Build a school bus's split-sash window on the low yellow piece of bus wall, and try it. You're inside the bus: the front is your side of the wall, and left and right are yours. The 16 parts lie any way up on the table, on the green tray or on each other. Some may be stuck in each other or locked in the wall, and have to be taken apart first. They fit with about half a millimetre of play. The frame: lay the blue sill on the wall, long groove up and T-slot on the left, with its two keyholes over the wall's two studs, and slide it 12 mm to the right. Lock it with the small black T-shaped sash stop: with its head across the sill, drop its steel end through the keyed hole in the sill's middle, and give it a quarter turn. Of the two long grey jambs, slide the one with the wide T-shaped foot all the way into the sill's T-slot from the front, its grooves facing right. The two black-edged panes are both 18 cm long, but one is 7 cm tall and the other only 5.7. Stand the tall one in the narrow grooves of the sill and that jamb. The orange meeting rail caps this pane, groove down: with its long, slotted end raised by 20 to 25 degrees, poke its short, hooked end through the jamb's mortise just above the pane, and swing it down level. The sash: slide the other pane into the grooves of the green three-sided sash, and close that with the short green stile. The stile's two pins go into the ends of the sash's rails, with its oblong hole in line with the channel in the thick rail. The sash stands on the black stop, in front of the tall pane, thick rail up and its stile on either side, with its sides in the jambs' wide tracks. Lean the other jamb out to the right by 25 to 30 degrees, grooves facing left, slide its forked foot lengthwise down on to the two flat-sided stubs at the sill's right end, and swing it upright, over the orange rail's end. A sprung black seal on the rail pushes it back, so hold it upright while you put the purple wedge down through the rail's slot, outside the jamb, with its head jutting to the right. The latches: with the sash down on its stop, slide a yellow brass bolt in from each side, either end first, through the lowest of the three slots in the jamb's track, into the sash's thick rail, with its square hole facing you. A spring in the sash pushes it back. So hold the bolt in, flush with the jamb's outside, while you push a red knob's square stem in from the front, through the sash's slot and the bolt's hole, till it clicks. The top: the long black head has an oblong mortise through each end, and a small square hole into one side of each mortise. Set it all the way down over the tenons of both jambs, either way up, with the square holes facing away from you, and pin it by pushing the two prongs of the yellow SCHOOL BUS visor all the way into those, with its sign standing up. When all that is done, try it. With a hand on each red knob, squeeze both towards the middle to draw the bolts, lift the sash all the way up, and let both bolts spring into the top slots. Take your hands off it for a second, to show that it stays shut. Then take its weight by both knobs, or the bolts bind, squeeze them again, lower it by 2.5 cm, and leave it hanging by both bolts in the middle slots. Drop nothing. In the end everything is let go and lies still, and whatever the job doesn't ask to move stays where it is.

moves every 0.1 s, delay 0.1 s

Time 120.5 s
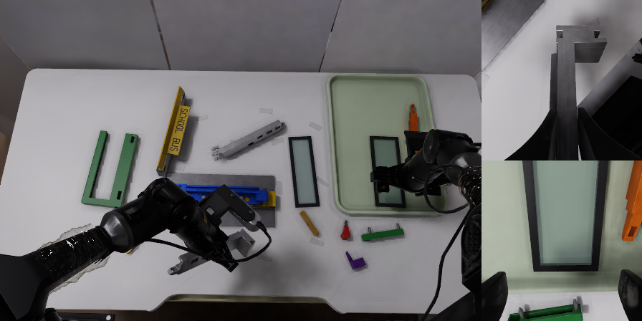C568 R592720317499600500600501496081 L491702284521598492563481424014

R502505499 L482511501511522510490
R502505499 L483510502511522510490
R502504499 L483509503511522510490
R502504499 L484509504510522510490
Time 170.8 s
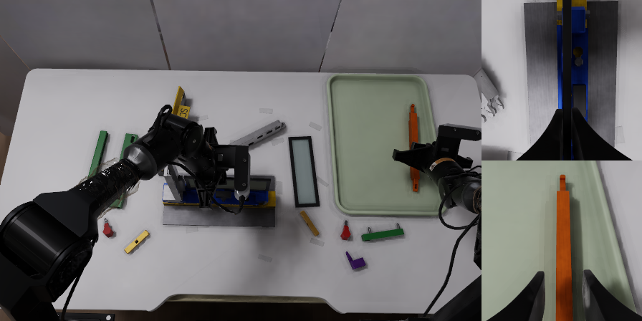C568 R611722346509571570599499489026 L494706320527596500495501400005

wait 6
L500502500
L500505500
L500508500
L500508500
L500506500
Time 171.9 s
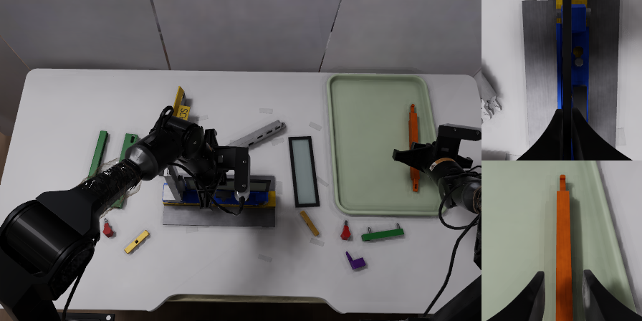C568 R611722346509571570599499489026 L494708320527596500496501400005

L500504500
hold
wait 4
R501506506 L499501500
R502513512 L498501500
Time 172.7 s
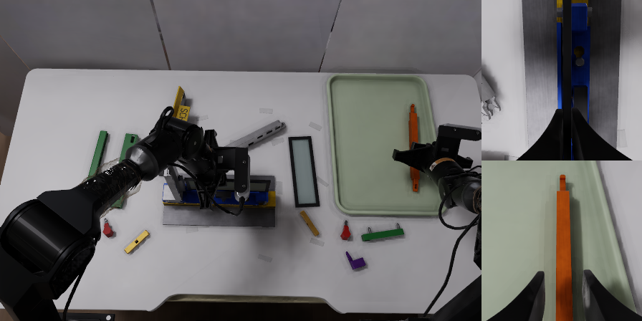C568 R611723346508571570599499489026 L494709320527596500496501400005

R502510512 L498501500
R501507515 L497501500
R501505516 L497501499
R501506517 L496501499
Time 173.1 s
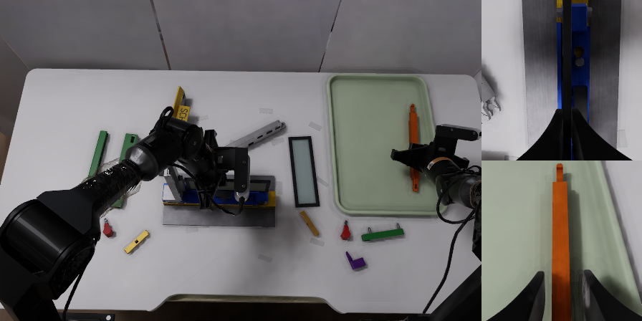C568 R612728349509572569599500488026 L494709320527596500496501400005

R500503513 L496501499
R499502511 L495501500
R499502510 L494501500
R499503511 L494501499
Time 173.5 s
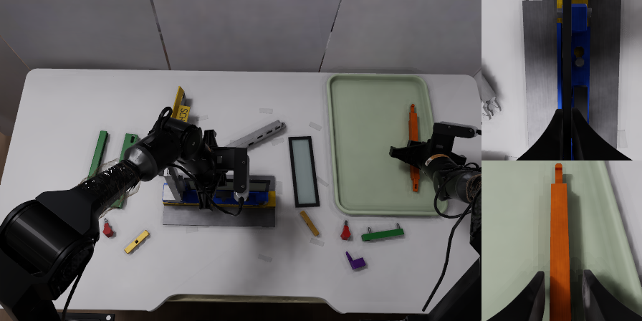C568 R612730351509572569599500488026 L494708320528596500496501400005

R500502510 L493501499
R499499509 L492501500
R499497507 L490502500
R499495506 L491502500
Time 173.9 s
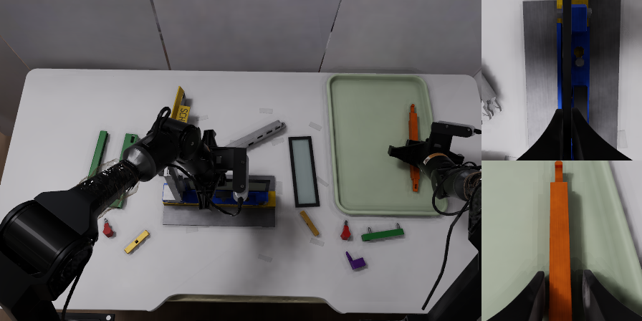C568 R612732352509572569599500488026 L494708320529596500496501400005

R499494506 L491502500
R499494505 L492502499
R499494505 L492502499
R499494505 L492502500
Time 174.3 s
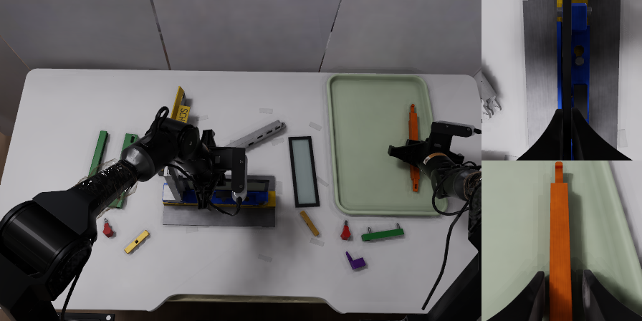C568 R612732352509572569599500488026 L494708320529596500496502400005

R499494505 L493502500
R499494505 L493502500
R499495505 L493502500
R500496504 L493502500
R500497502 L493502499
